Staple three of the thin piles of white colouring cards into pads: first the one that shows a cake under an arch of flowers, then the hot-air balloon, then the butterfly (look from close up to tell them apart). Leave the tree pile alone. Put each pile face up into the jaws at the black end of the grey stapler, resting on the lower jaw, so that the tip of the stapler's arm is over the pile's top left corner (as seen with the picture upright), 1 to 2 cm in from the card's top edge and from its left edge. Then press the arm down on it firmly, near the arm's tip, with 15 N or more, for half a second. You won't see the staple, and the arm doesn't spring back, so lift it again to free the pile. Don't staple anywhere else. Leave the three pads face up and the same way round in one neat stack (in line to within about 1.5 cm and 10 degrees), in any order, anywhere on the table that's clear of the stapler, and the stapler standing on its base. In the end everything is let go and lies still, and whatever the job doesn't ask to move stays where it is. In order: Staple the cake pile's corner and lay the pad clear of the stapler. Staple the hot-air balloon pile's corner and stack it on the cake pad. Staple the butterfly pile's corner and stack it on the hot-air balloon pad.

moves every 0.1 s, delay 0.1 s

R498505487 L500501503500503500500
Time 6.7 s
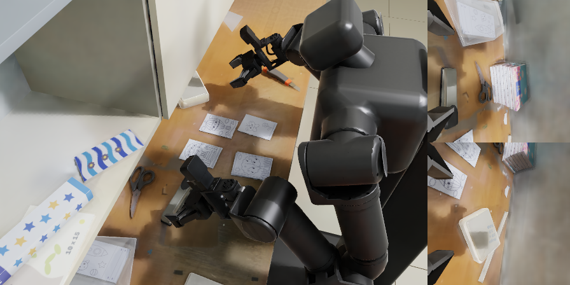C547 R511707519420560501503502600107e621697481 L472706389427558536544500590107e576700339

R497509474 L500503505500505500500
R497511466499492498500 L500504505500506500495
R497511467500485496500 L501505506500507500495e493493477
R498509477501482495500e506487538 L501504505499508500493e490490471
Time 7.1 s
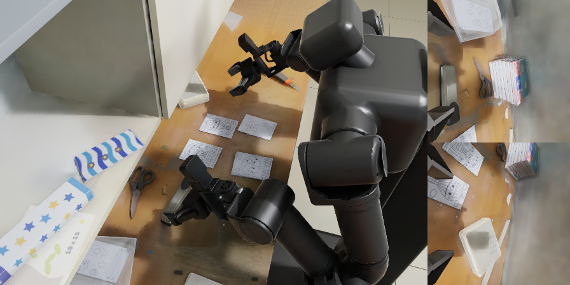C547 R509710509421561496496502600107e622696481 L472707392430557542551499586104e574699334

R499507482501481494500e502485544 L500505501498509500500
R500506489503482494500 L500504502499510500495
R498505487503481495500 L501505503499510499500
R498506487504481495500 L500504503499510499500
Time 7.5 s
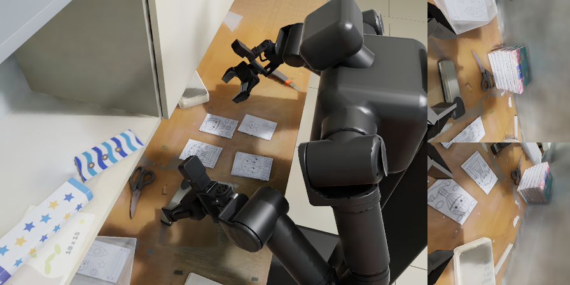C547 R509713501430567477469501595107e623691497 L472708394436558551562500578098e570695324

R498506488504482495500 L499503504500510500500e487486476
R499505487504482495500 L499502504500510501495e487485476
R498504487505481496500 L501505503499510500495
R498504487505481496500 L501505503499510500494
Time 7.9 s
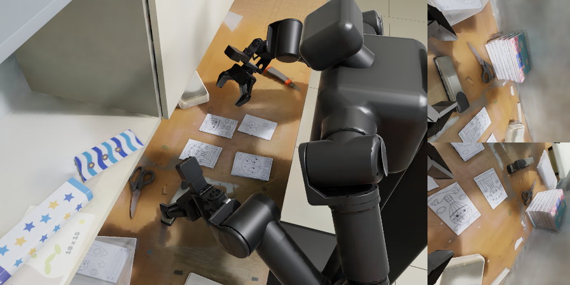C547 R508715496443573463445499583107e619684511 L472709396444558560573500568094e565690315

R499505488506482496500 L500505504499510500500
R498505488506482496500 L500505504499510499495
R498505488507482496500 L500504504499511500500
R497505489507482497500 L499503504499511501495
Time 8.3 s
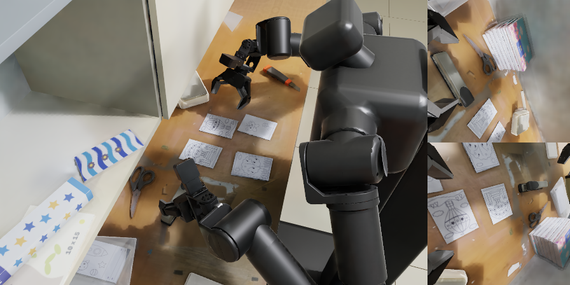C547 R507717491458580456425497566107e612676523 L473710398455558567583500556088e560686309

R497505488507482498500 L500504504499510500500
R497505489508482498500 L500503504500510500495
R497505489508482498500 L499503504500510500500
R496504489508482498500 L499504504499510500495
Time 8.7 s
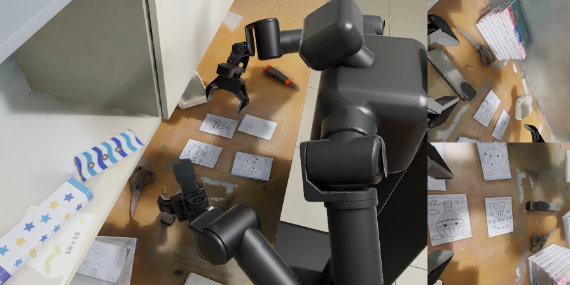C547 R506719486473586456410494543107e602670530 L473711400466558574591500542083e554681305

R496505489508482498500 L499503505499510500500
R496505489508482499500 L500503505499510500495
R496505489508483499500 L499503504500510500500
R496505488508483499500 L499503504500510500500
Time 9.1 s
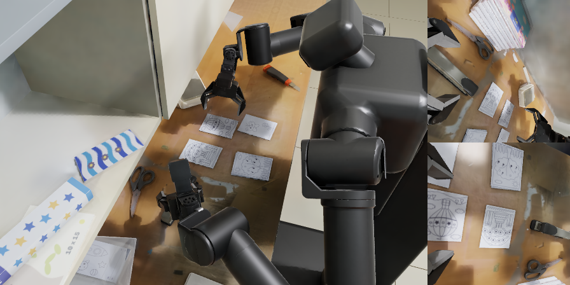C547 R505721481487591461402493517107e592669532 L474713402477559578596500528078e548678303

R495505488508482500500 L499504504500510501500
R495505488508482501500 L499503505500511501495
R495506488508483500500 L500504504499510500495
R496506488507483500500 L499503504499510500495
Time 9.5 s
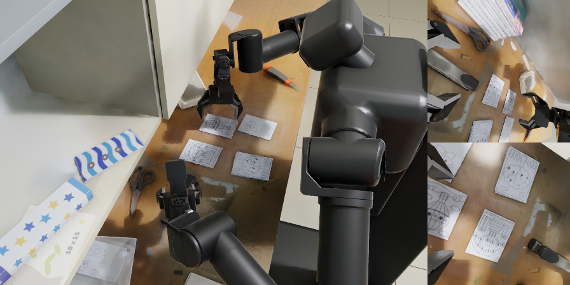C547 R503723477496596471401493490107e582670530 L474714404490558581599500513074e542676303

R495506488507482501500 L499503505500510500500
R495506489508482502500 L498503505500510500500
R495506489507482502500 L499503505500510500500
R495506489507483502500 L499502504500510501500
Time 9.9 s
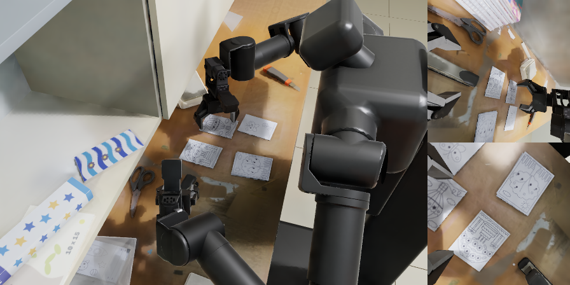C547 R502726472501598481407494464107e574671528 L474715406502558581600500497071e536676304

R495507489507483502500e478493497 L499502504500510501500
R496507488506482502500e478491497 L499503505500510500500
R494505491507482503500 L499503506500510500500
R494506490507482503500 L499502506500510500500
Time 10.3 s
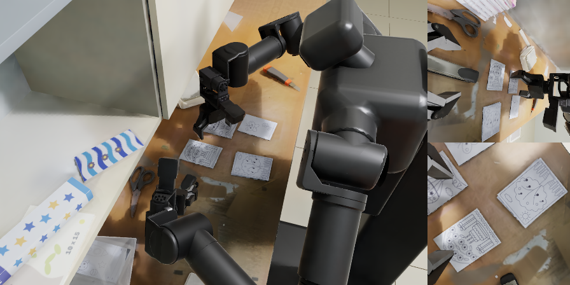C547 R500729467502600491420496441107e566670526 L475716407514559580598500482071e531677308

R495507489506482503500 L499502505500510500500
R495506489505482504500 L499502505501510501500
R495506489505482504500e483492496 L499503505501510500500
R495506489504482504500e482491496 L501505508500510500500
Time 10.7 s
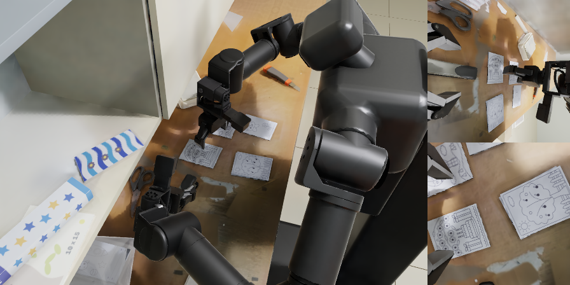C547 R498731463498600499438498421107e560670523 L475717409526558577595500467071e526678312

R494506490504481504500 L501506510500509501500
R495508491503487503500 L502505509500506500500
R496509492502493502500 L501503505500503500500
R498508493501496501500 L500502504500503500500
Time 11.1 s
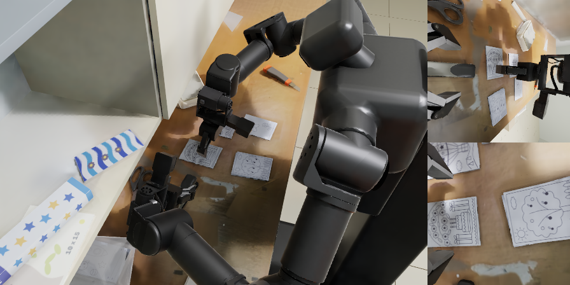C547 R496734458492600503457500410107e554668521 L476719412534558574591500458071e523680317

R498506494500497501500 L500502503
R498505496500497501500 L500501503
R498504497501497500500 L501501502500502500500
R498504496e493496498 L501501502
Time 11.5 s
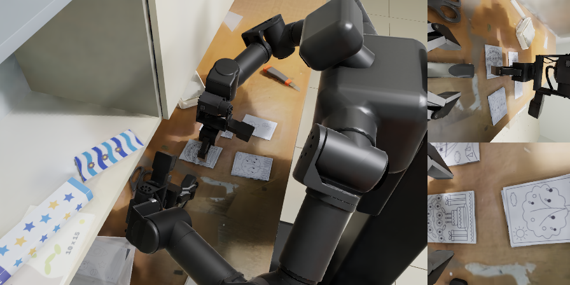C547 R495737456491600503462499408107e553669520 L476720413537558573589500455071e522681318

R498504496500498501500 L500501502
R498504497501497501500 L500502502500502501500
R499503499 L500501502
hold
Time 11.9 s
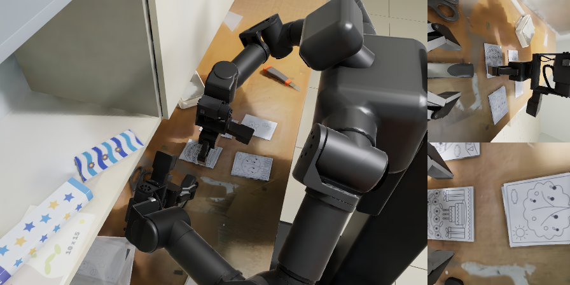C547 R494738455490599504464500407107e551668519 L476720414538558572588501453071e521681319

hold
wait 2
R500504500
R500508501
R501510501
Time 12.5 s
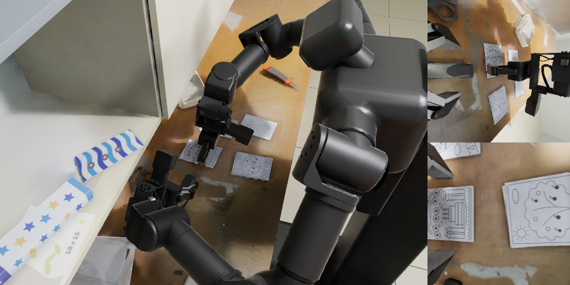C547 R494739455490599504465500406107e551668518 L476720414538558572588501453071e521681320

R501511501
R501509500499500500495
R501506499499500500495
R502503500500500499492
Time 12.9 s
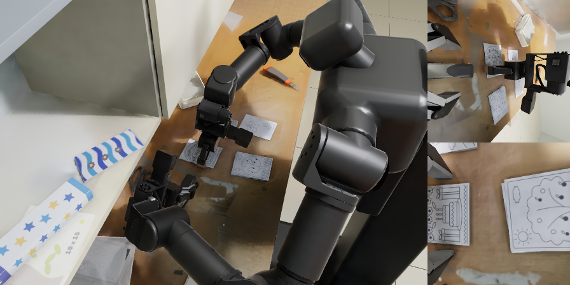C547 R494742455489599503465500406104e551669518 L476720414538558572588501453071e521681320

R501502500500500499494
R501501499500500500493
R501500499500500500495
R501500499500500500491
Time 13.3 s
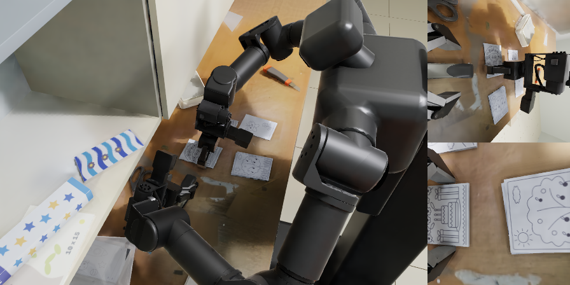C547 R494743455490599504465500406098e551669518 L476720414538558572588501453071e521681320

R502501499500500500492
R502501500499500499485
R502501500499500499487
R502489500500500499488
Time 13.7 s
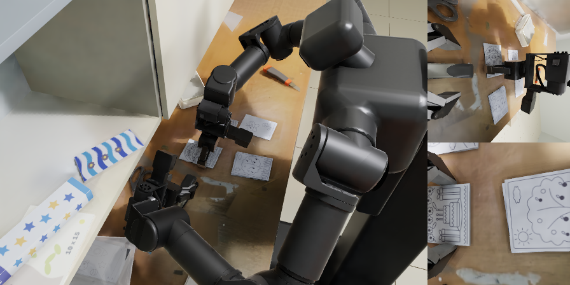C547 R494742455489599504465500406093e551669518 L476720414538558572588501453071e521681320

R502477500500500500488
R498481499499500501488
R498493500
hold
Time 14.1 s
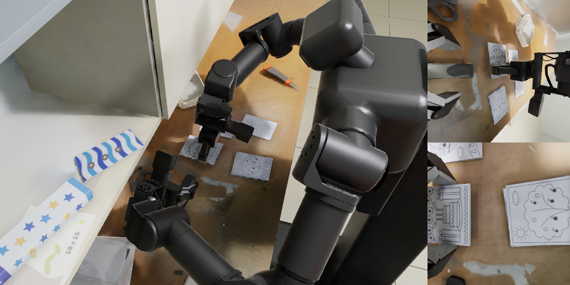C547 R494737455490599504465500406093e551667519 L476720414538558572588501453071e521682320

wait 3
R502498497500496500490 L502506505
R505497494500491500490 L504512510
R506497491500485500490 L507515514
R507497490500481500490 L508516514
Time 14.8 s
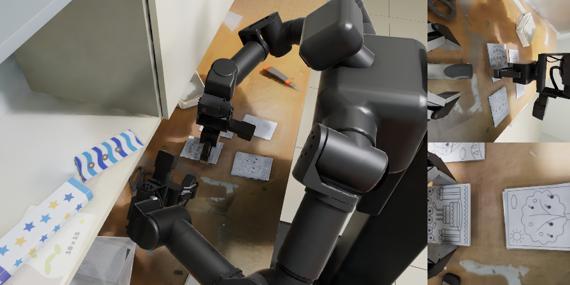C547 R495736454490599503474500403093e550666519 L477723417538558572588501453071e521683321

R506499491500481500490 L507514511
R506501491500481500490 L506511508
R505503492501481500490 L503506504499500500460
R505505492501481500490 L502503502499500500460
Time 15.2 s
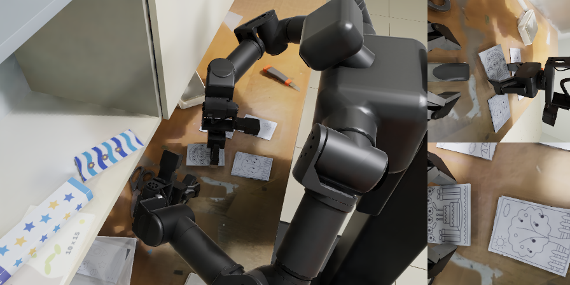C547 R499736450490599499503499400093e546664518 L479728421538558572588501453065e521685324

R503507489500482500490 L501500501500500500460
R501507486500482500490 L500499501500500500470
R497505486500490500490 L500499500500500500478
R494504487 L500499500501500500478
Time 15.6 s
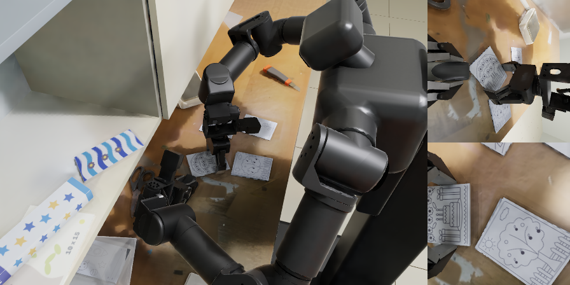C547 R500738445490599496528499404093e541663513 L480729421538559571588500453033e522685324

R494503489 L500499500501500500478
R496503491
R497502493
R497502495
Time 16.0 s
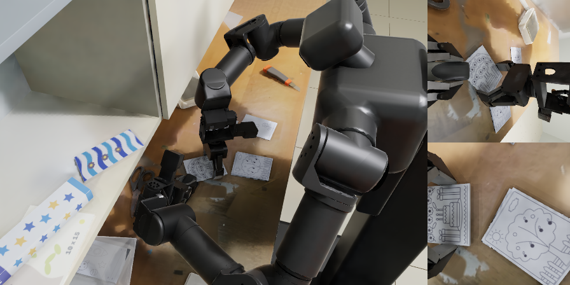C547 R498739440490599496529499404093e538663509 L480729421538559571588501452033e522685324

R497502495
R497502495
R498502495
R498502496
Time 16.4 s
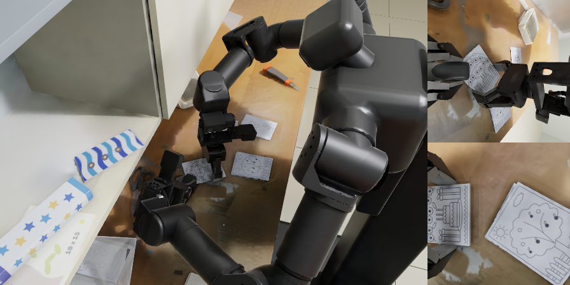C547 R496739438491599496529499404093e537664508 L480728421538558572588501453033e522685324

R498501497
hold
hold
hold
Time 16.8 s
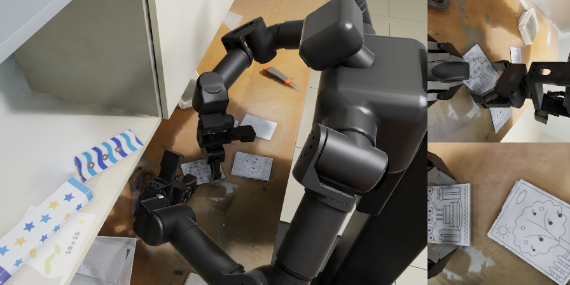C547 R496740438490599496529499404093e536664507 L480728421538558572588501453033e522685324

hold
R502501500
R504502500
R505502501
R504502501
R502501501
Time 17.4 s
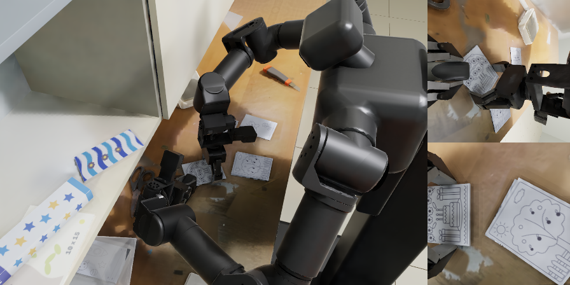C547 R497740438490599496528499404093e537664507 L480728421538558572588501453033e522685324

R502501500
R502501500
hold
hold
hold
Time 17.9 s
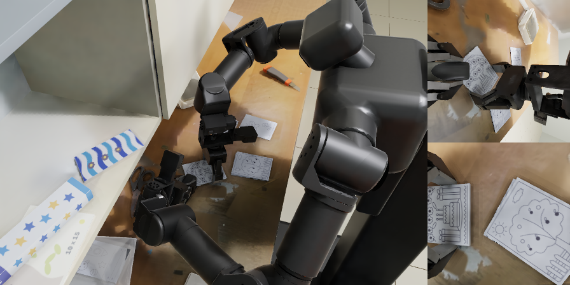C547 R497740438490599496529499404093e537664507 L480728421538558572588501453033e522685324

R501500501 L501505501496500502490
L501510501493500504490
L502510499494500502490
L502509498497500499490
L502509497
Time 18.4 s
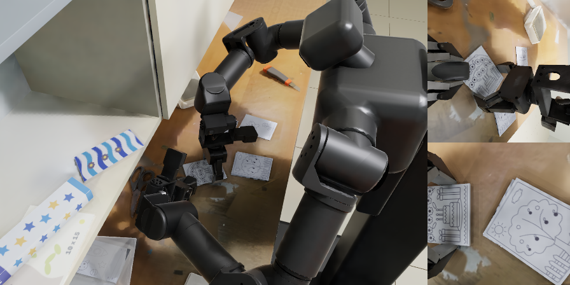C547 R497740438490599496529499404093e537664507 L480731421536564568588500453033e521685324

L502508496
L502510496497499499490
L503512495497499498490
L503513494496499498490
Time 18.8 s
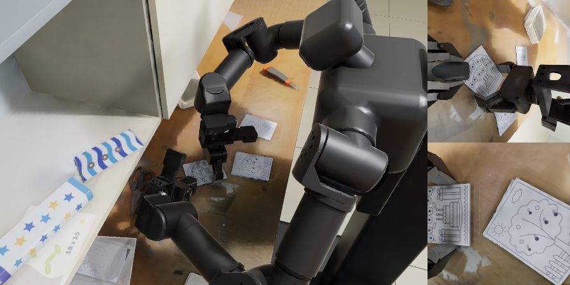C547 R497740438490599496529499404093e537664507 L480731421536563569588500453033e521685325

L503514494496499498490
L504515493496499498490
L504515493496499498490
L504515493496499498490
L504515493496499498490
L504515493496499498490
L504515493496499498490
L504515493496499498490
L504515493496499498490
L504515493496499498490
L504515493496499498490
L504515493496499498490
L504515493496499498490
L504518492496499498490
L505520491495499498490
L505520491495499498490
L505520491495499498490
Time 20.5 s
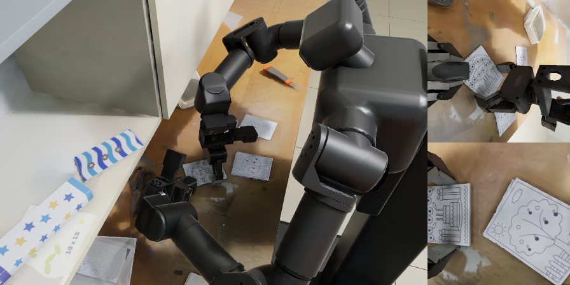C547 R497740438490599496529499404093e537664507 L480731421536563569588500453033e521685325

L505520491495499498490
L505520491495499498490
L505520491495499498490
L505520491495499497490
L505520491495499497490
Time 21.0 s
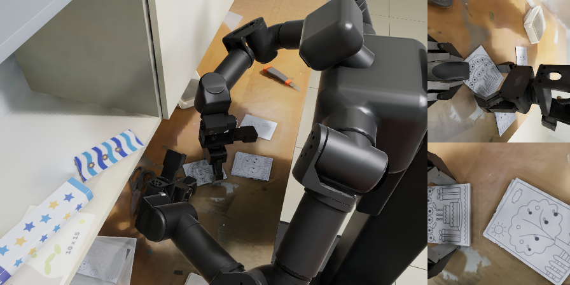C547 R497740438490599496529499404093e537664507 L480731421536563569588500453033e521685325

L505520491494499498490
L505519491494499498490
L505519491494499498490
L505519491495499498490
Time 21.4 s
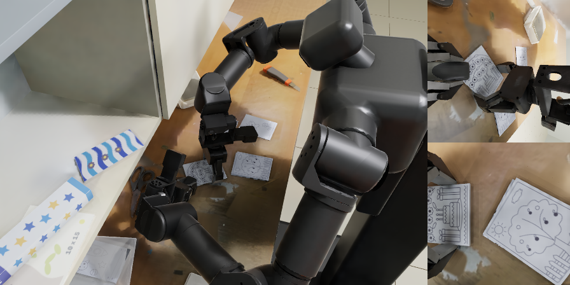C547 R497740438490599496529499404093e537664507 L480731421537562569588500453033e521685325

L502509496497500500490
L500498502499501502490
L500496501501500500490
L500495500504500498490
L500493499506500497490
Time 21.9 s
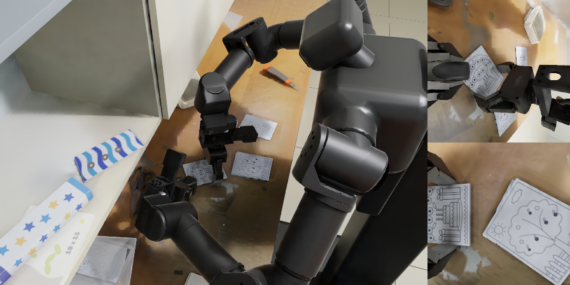C547 R497740438490599496528499404093e537664508 L480731421537562569588500453033e521685325

L500492499506500497490
R505498512 L500494499504500498490
R511496524 L500496499503500498490
R512494531501503501490 L500498500
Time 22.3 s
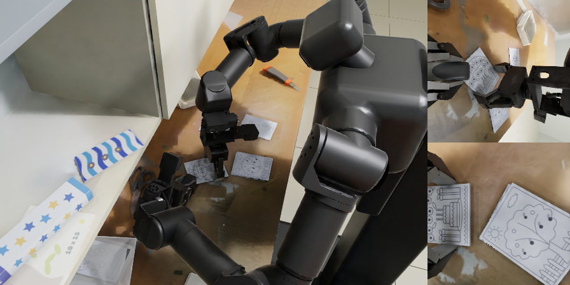C547 R499740441491600497529499404093e539664510 L480728421539555574588500453033e522686324

R512494531500504501490
R512494531500504501490
R511494532500505501490
R511494532500505500490
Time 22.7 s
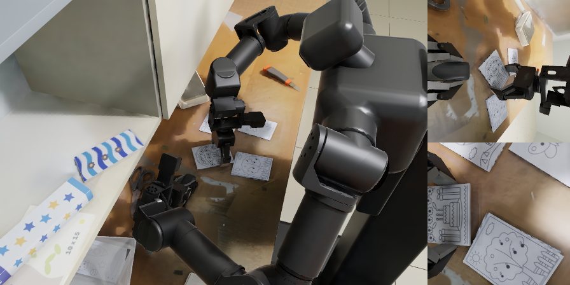C547 R505738455490599498523500403093e548661521 L480728421539554574589500453033e522686324

R510494533500505500490
R510495532500505501490
R511495533500505501490
R511495532500505500490
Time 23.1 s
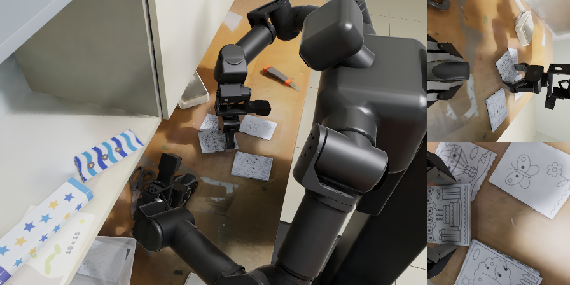C547 R509736468489599499516501401093e558657530 L480728421539554574588500453033e522686325

R510496533500505501490
R510498533500505501490e529493514
R511498534500505500490e528493512
R510499533499506500490
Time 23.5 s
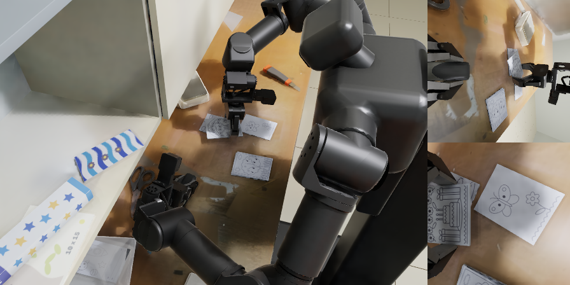C547 R514734482489599500509501400093e570653536 L480728421539554574588500453033e522686325

R510500534500506500490
R510500533500505500490
R510501533500505500490
R510502535500505500490
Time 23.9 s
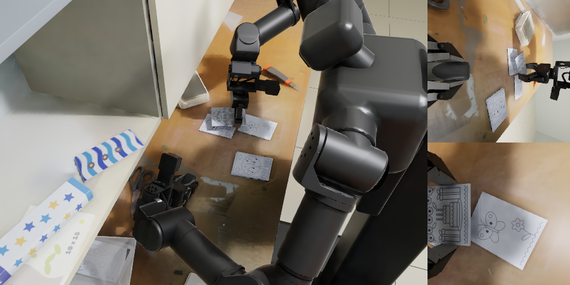C547 R519735496489599500502500400093e580648540 L480728421539554574588500453033e522686325

R510503535500505500490
R510503535500506500490
R511503535500506500490
R510503534500505500490
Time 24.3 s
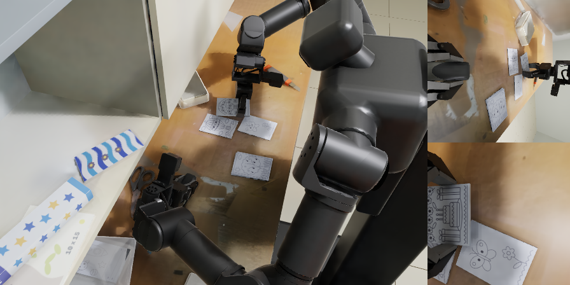C547 R524736509489599500494499400093e588644542 L480728421539554574588500453033e522686325

R506502521500503500490
R504503517501502500490
R504505517500502500490
R505505519
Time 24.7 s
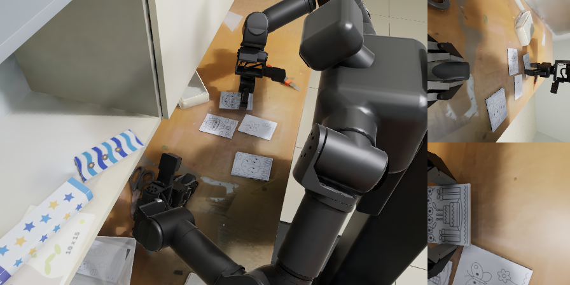C547 R527737518490599500490499400093e593641542 L480728421539554574588500453033e522686325

R505504515
R504504512
R503504510500501500490
R503503508
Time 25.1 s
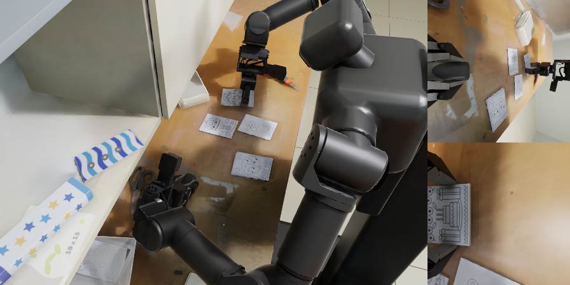C547 R529739524490599500489499401093e594640543 L480728421539554574588500453033e522686325

R502502506
R501503503
R500505501
R500506500
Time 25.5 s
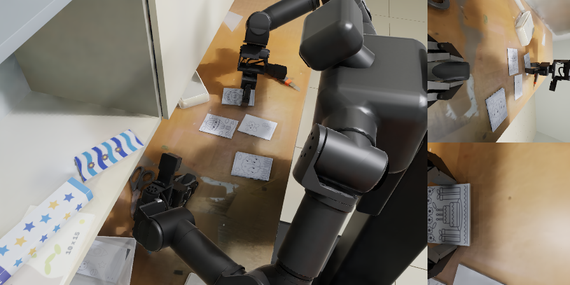C547 R529740526490599500489499401093e595640543 L480728421539554574588500453033e522686325

R500506500
R500504500
R499502500
hold
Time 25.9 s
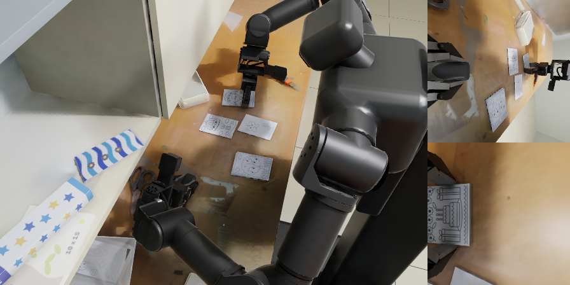C547 R530741526490599500488499401093e595640542 L480728421539554574588500453033e522686325

hold
hold
R499501500500501500514
R500500500500501500512
R500498499500500500509
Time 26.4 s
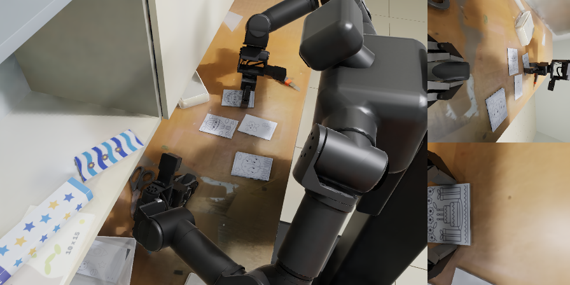C547 R529742526490599500488499401098e595640542 L480728421539554574588500453033e522686325

R500496500
R496490492500501500500
R491484484500502500500
R485486474500503501500
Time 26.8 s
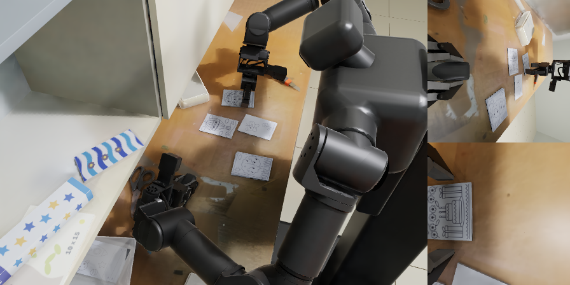C547 R529739524491600501486499401104e594640542 L480728421539554574588500453033e522686325

R483490470500505501500
R485492470500505501500
R485494471500504501500
R484495468500504501500
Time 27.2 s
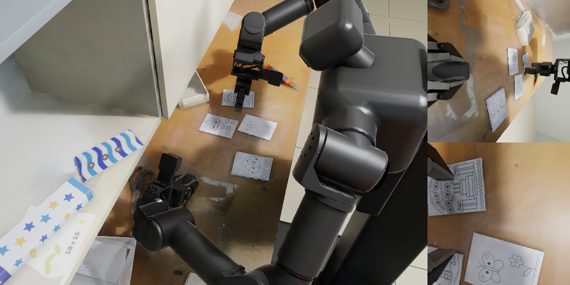C547 R523735513490599502479500402104e590643542 L480728421539554574588500453033e522686325

R486496469500504500500
R487499469499505500500
R487500470499505500500
R489501472500503500500
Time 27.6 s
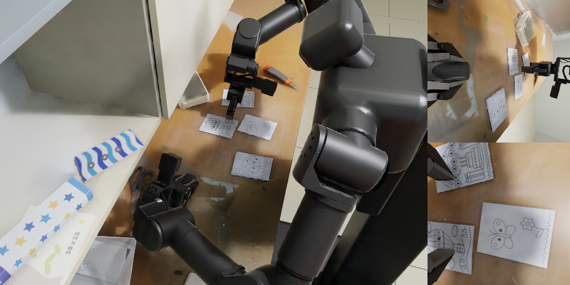C547 R516734501490599503472500404104e584647541 L480728421539554574588500453033e522686325

R493500481500502500500
R496503485e494512495
R495505487500502500500e494513495
R495505488
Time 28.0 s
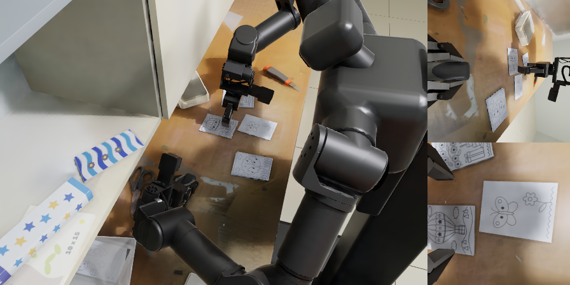C547 R513735493490599503469500405104e579652539 L480728421539554574588500453033e522686325

R496504491
R496503494
R497503495500501499500
R498502496
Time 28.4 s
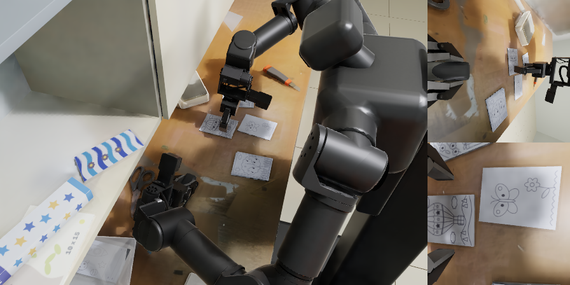C547 R511737490489599503468500405104e577655537 L480728421539554574588500453033e522686325

R499502496
R499502496500501500500
R498502496
R499502497
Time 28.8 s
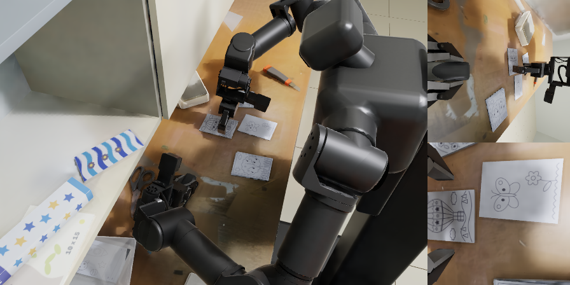C547 R510737488490599503467500406104e576656537 L480728421539554574588500453033e522686325

hold
hold
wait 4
R500504500
R500508500
